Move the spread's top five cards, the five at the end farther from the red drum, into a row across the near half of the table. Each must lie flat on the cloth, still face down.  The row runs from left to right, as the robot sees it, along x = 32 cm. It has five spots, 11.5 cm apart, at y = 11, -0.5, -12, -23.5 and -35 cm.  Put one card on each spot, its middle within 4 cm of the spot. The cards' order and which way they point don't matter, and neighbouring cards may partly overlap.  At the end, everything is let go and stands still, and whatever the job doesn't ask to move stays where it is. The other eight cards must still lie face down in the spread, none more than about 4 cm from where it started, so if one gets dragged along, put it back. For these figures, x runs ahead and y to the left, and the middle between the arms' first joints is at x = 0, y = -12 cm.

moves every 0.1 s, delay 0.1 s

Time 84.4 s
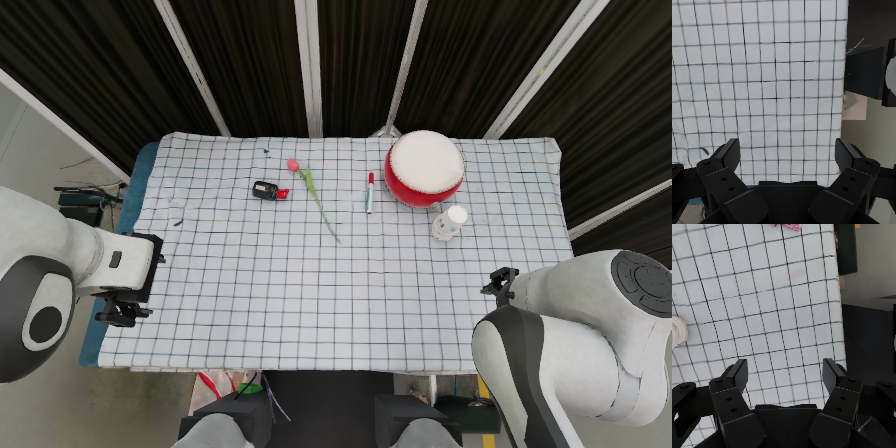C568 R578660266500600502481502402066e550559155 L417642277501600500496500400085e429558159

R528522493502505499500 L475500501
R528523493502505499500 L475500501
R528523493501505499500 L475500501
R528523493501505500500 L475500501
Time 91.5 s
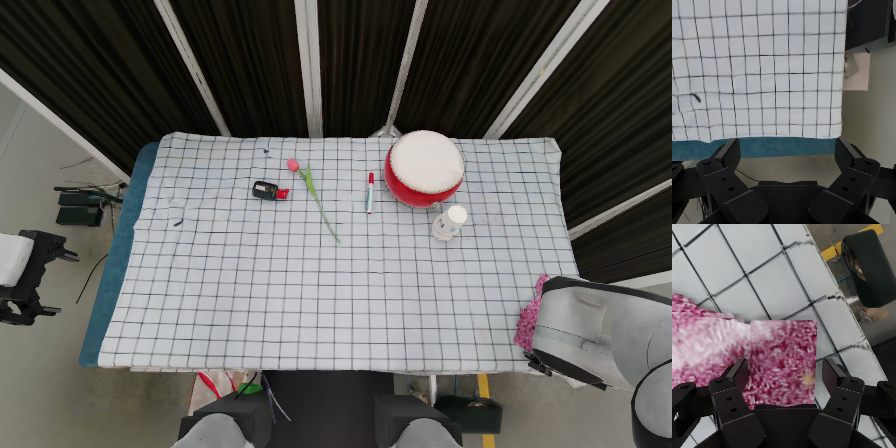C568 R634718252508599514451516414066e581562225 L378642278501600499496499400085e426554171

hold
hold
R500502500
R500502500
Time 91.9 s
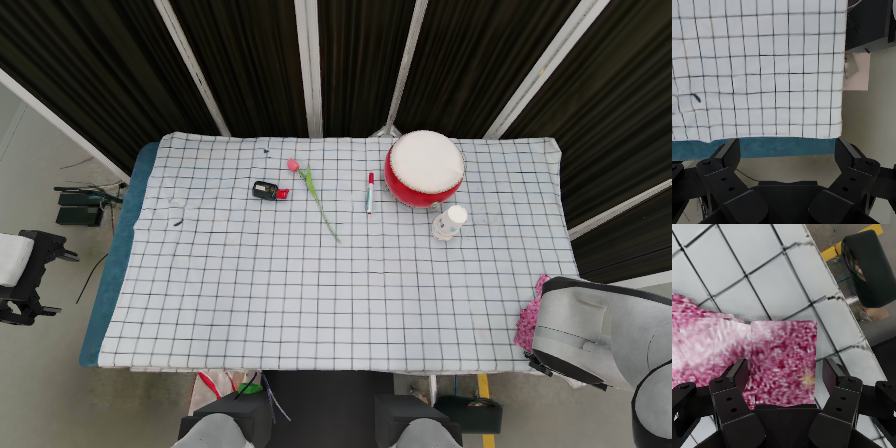C568 R634718252508599514451516414066e581562225 L378642278501600499496499400085e426554171

R500502500
hold
hold
hold
R500501501498500501500
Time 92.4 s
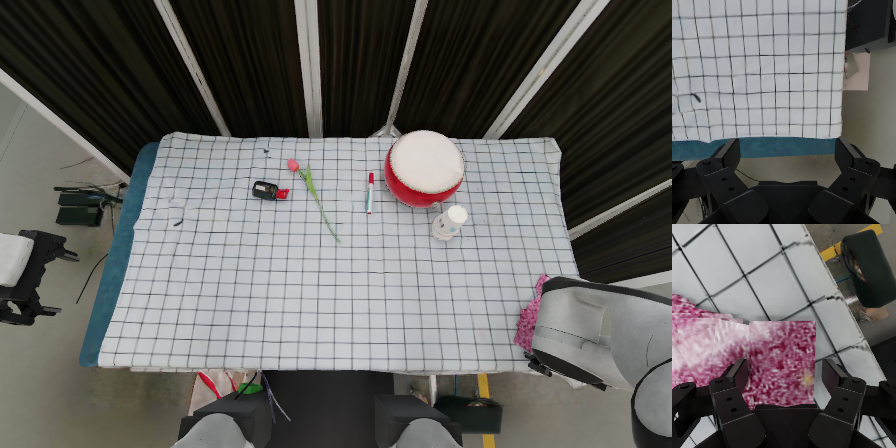C568 R634718252508599513451516414066e581562226 L378642278501600499496499400085e426554171

R500500500496500502500
R501500502497500502495
R501500503499501501495
R501500503501500501479
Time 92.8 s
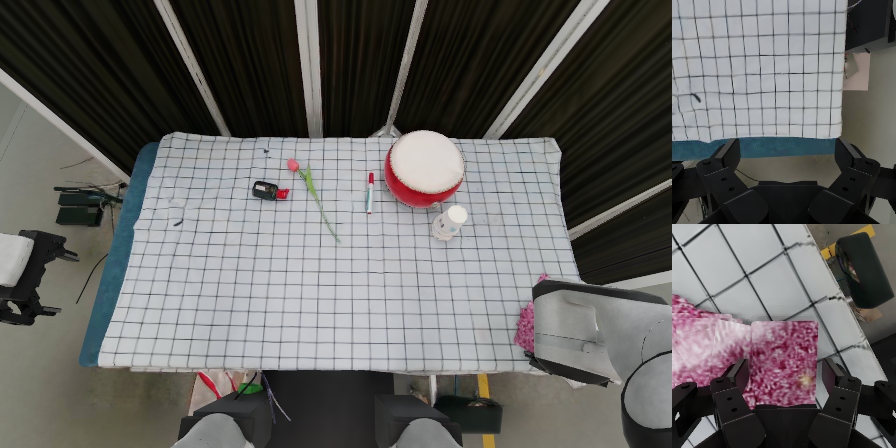C568 R635718253506599510450512414063e580562226 L378642278501600499496499400085e426554171

R501501503500500500483
R500499501500500500486
R499498500499500501492
R497489500499500501492
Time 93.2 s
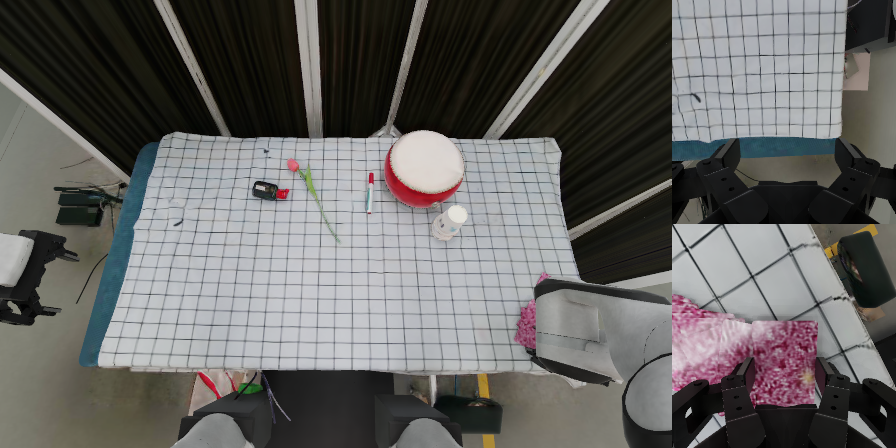C568 R635717254507599511450513414053e579561225 L378642278501600499496499400085e426554171

R495480501500500500492
R480479503501494500490
R468486502500489501490
R467493501499489501490
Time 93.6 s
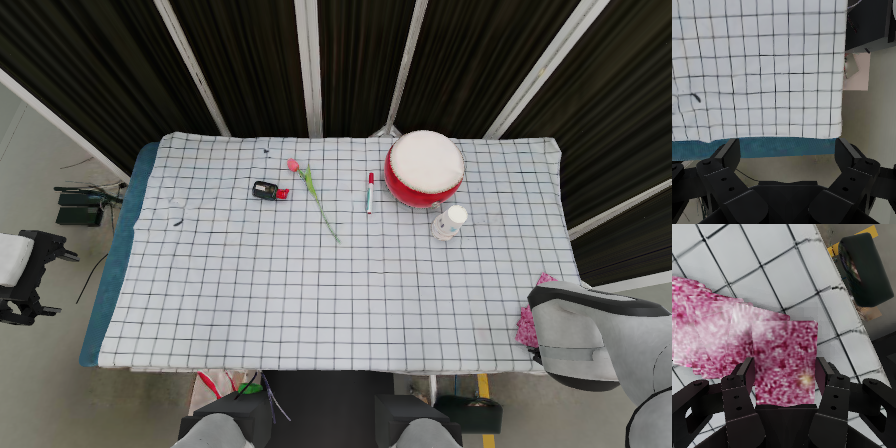C568 R630711255505599511456512411053e574557220 L378642278501600499496499400085e426554171

R483495501500494499490
R487496502501495499490
R486498502500494500490
R482497504500495501490
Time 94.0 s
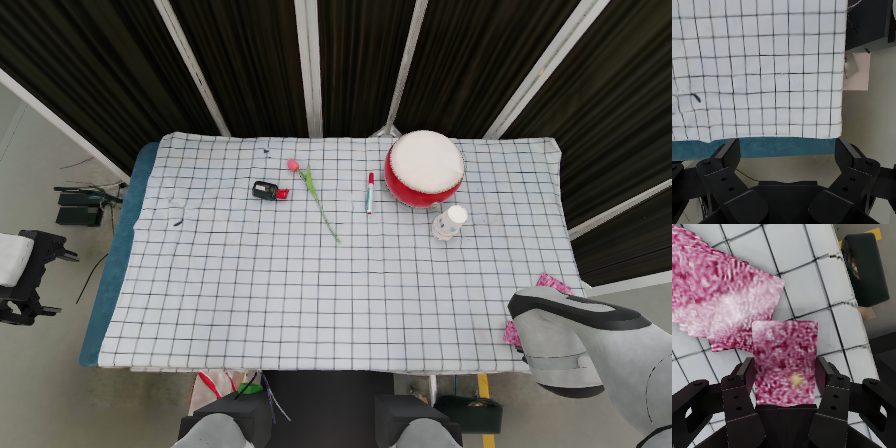C568 R622710256504599511466512407053e571555216 L378642278501600499496499400085e426554171

R486497503501496500490
R491498501501497500490
R492498501500497500490
R492498502500497500490
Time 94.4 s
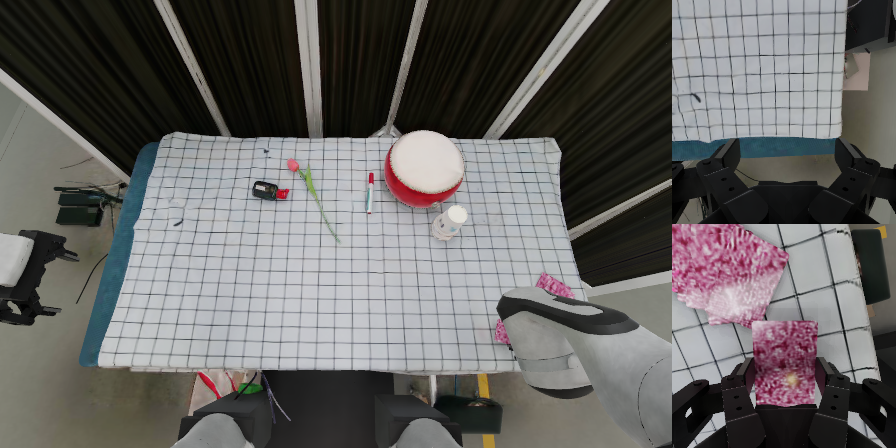C568 R617709257503599511472512405053e569554214 L378642278501600499496499400085e426554171

R491497502500497500490
R492498501
R494498501500498500490
R496499500
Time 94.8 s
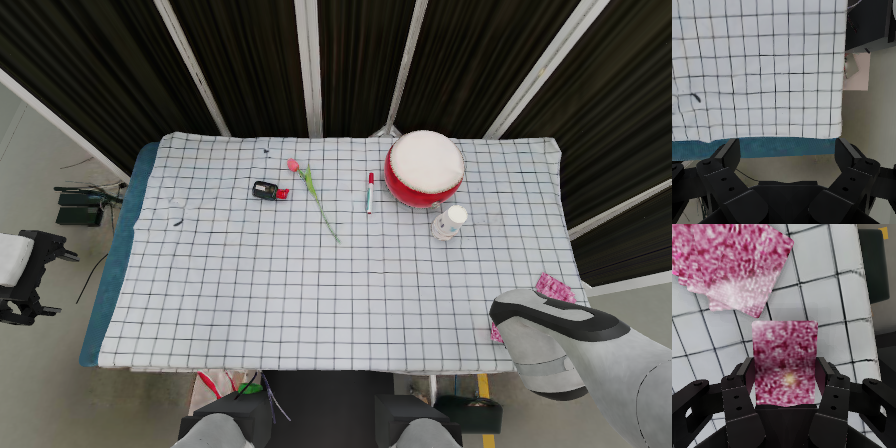C568 R614709258503599511475512404053e568554213 L378642278501600499496499400085e426554171

R498499500
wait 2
R485499503500498500490
R470499507499497500490
R461499509498496500490
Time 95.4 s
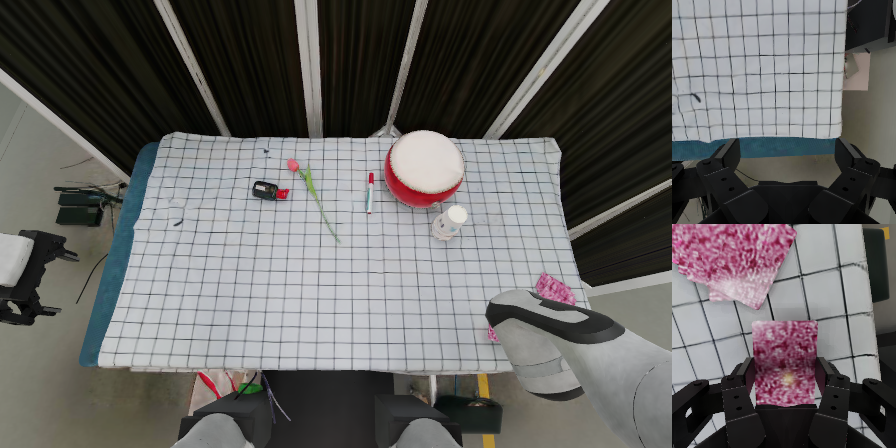C568 R611709259502599511478511403053e567553212 L378642278501600499496499400085e426554171

R464499508498496500490
R467499507498497500490
R466499508498497500490
R464500508498496500490
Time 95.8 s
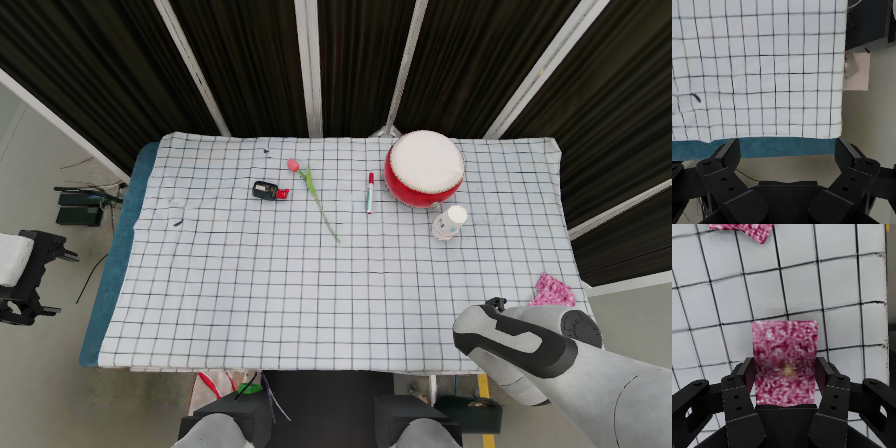C568 R596709263502600508484508402053e564552209 L378642278501600499496499400085e426554171

R465500508498496500490
R466500508498496501490
R465501508498496501490
R465501508498497501490
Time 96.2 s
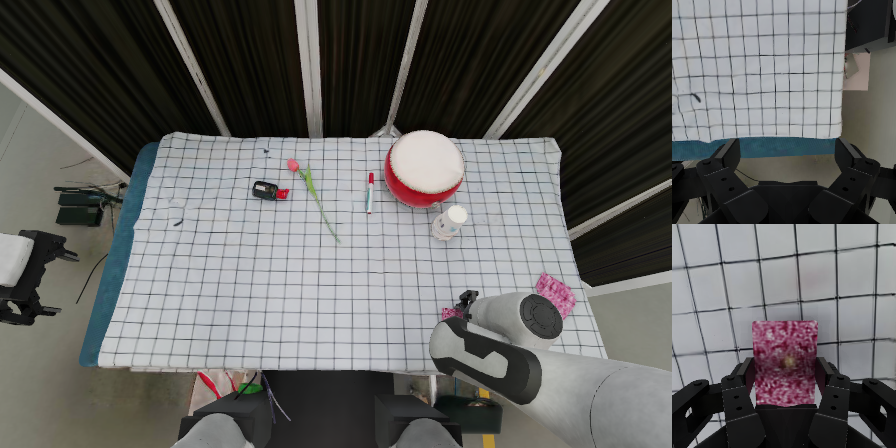C568 R581709266501600505490505401052e562552209 L378642278501600499496499400085e426554171

R465502509498497500490
R466504509497496500490
R467505508497496500490
R470505508498497500490
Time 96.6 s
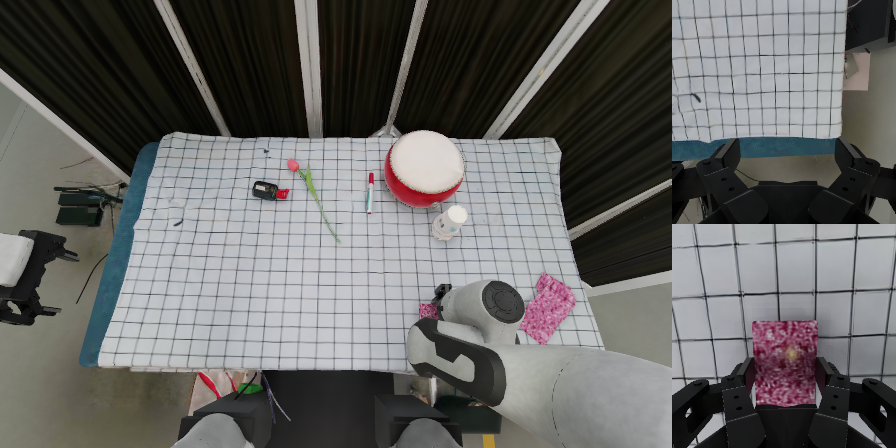C568 R567710270500600502496502400052e558552211 L378642278501600499496499400085e426554171

R480503505
R486505503
R488507503499500500490
R485508504
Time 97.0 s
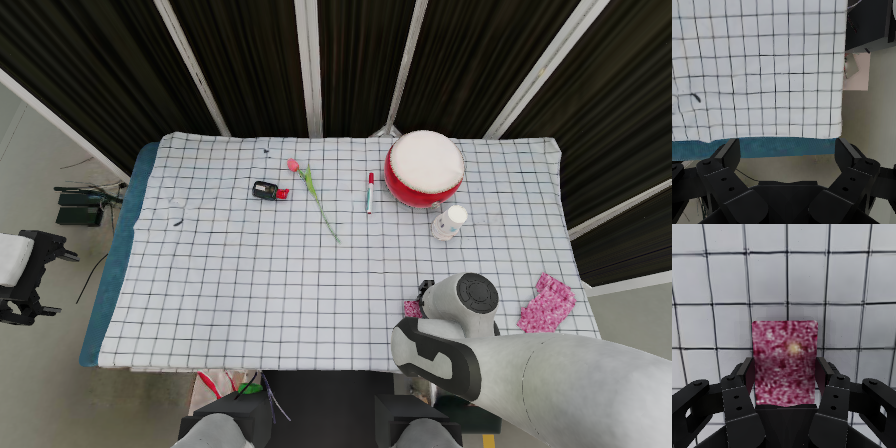C568 R558712272500600500498500400052e556553215 L378642278501600499496499400085e426554171

R488506504
R495503502
R497504501
R496505501
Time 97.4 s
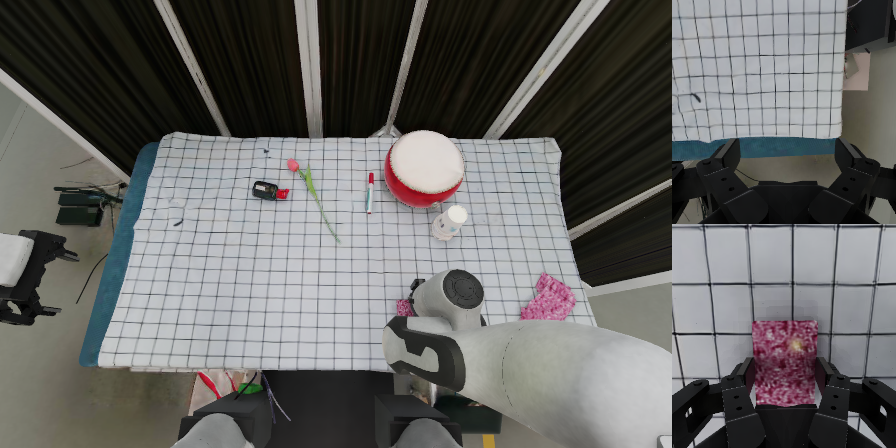C568 R554714273500600500498500400052e554555219 L378642278501600499496499400085e426554171

R495507502
R496506501
R498506501
R498506501
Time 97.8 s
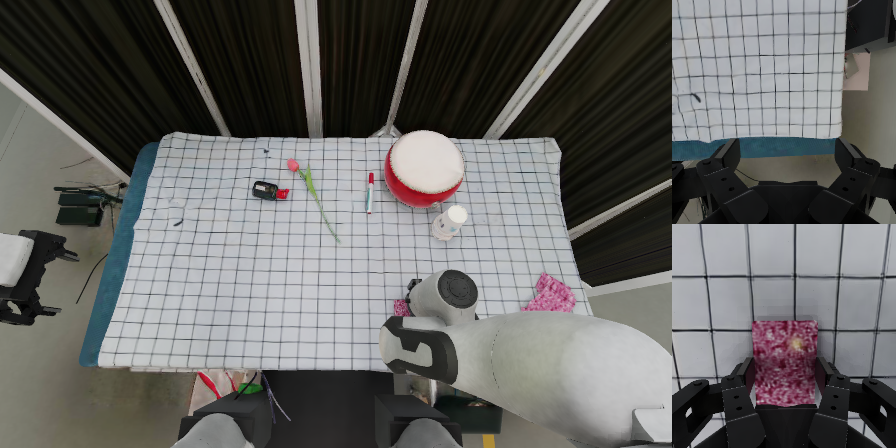C568 R553717273500600500498500400052e554556223 L378642278501600499496499400085e426554171

R498503501501500500514
R499501501500500500514
R500499500500500500514
R500499499500500500506
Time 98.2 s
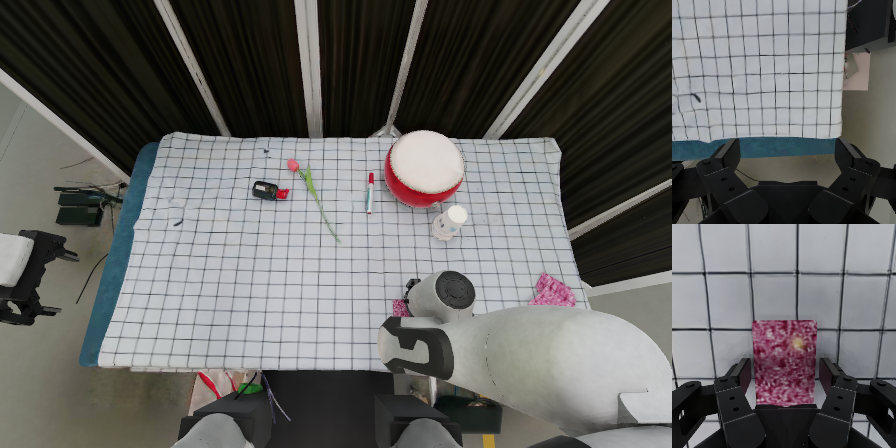C568 R553718273500600500498500400063e553557225 L378642278501600499496499400085e426554171

hold
hold
hold
hold
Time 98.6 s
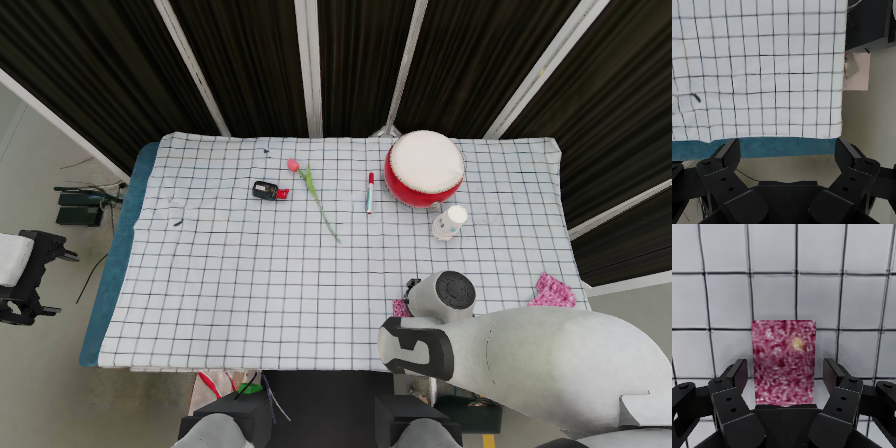C568 R553718273500600500498500400066e553557224 L378642278501600499496499400085e426554171

hold
R501493500
R502486500
R513480498500502500500
R524480496500503500500
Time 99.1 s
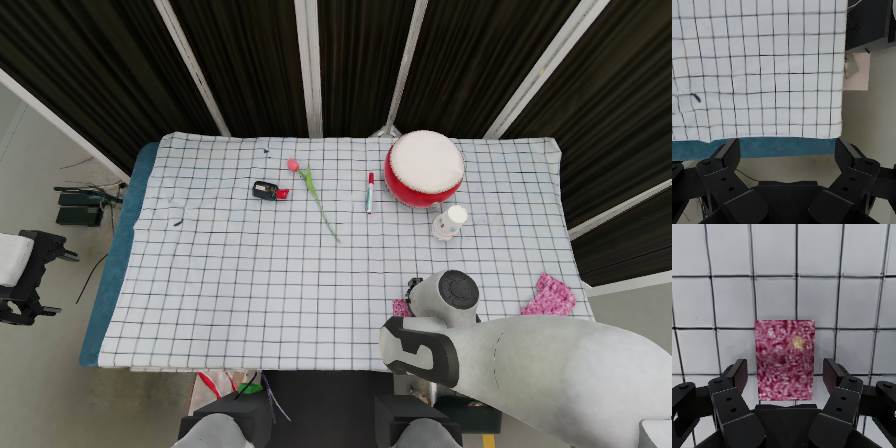C568 R553714273500600501498501400066e554555220 L378642278501600499496499400085e426554171

R534488494501506500500
R536494494501509499500
R535497494501509499500
R535497495502509499500
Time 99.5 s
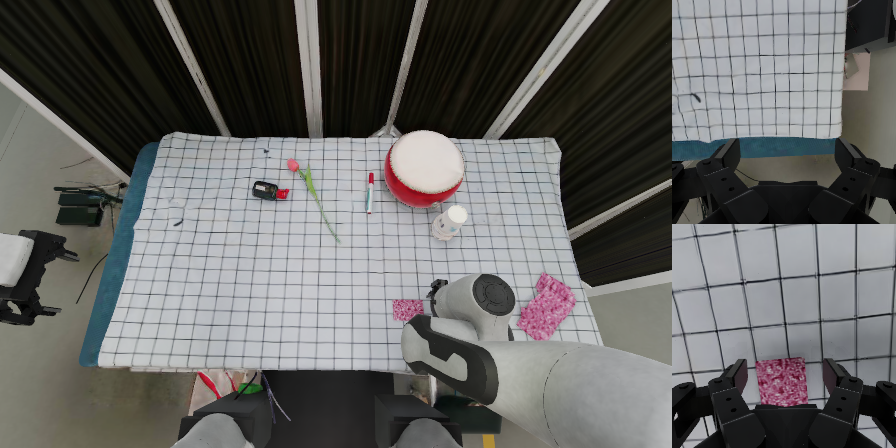C568 R567709271501600502487502401066e558552211 L378642278501600499496499400085e426554171

R535497495502509500500
R535499494502509500500
R535500496501509500500
R536500496502509499500
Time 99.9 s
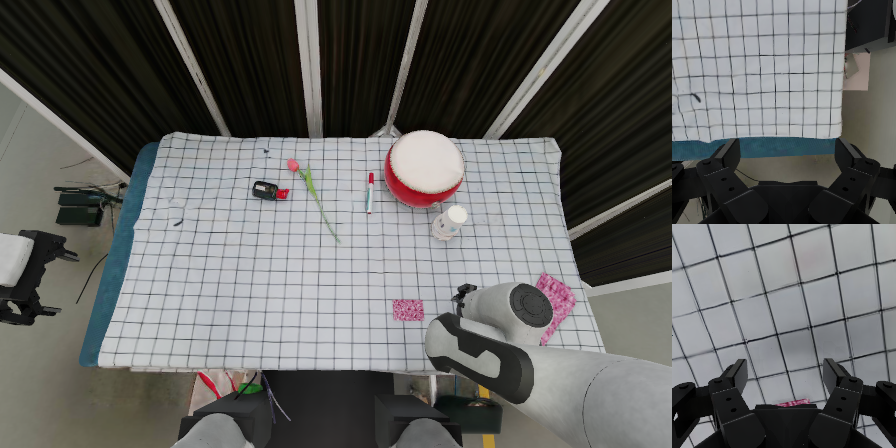C568 R581708269501600505473505404066e562552209 L378642278501600499496499400085e426554171

R536501496501509499500
R536501495502509499500
R536501496501509500500
R536501496502509500500
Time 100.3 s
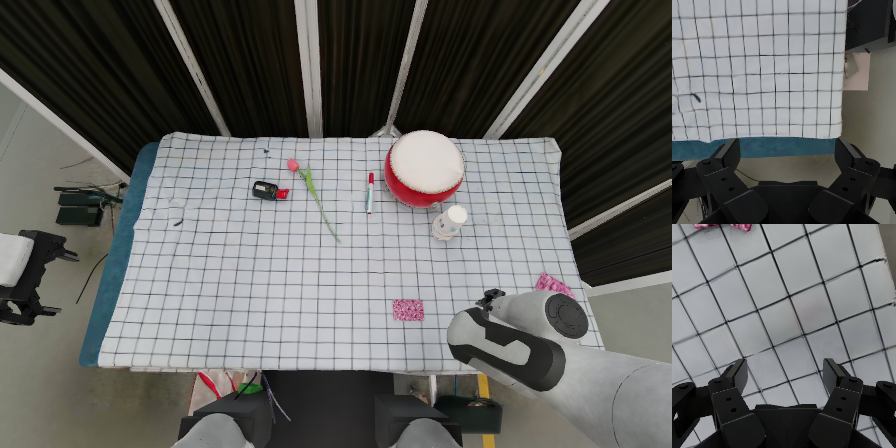C568 R596708267503600507459508409066e565553210 L378642278501600499496499400085e426554171

R536502496501509500500
R536502496501509499500
R535502496501509499500
R536503495502509500500
